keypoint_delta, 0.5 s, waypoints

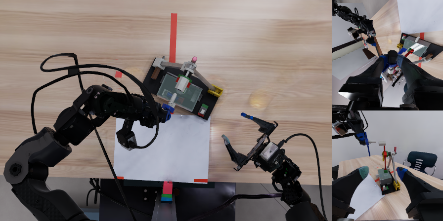R 181 1008 30, -74 -14 66, 66 0 75, 69. L -3 951 56, 70 71 -11, -65 69 33, 22. Camera 1209, 0 100 7, 100 0 0

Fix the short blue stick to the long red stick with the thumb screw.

R500500500497500497502500503 L503504505515484491487514506
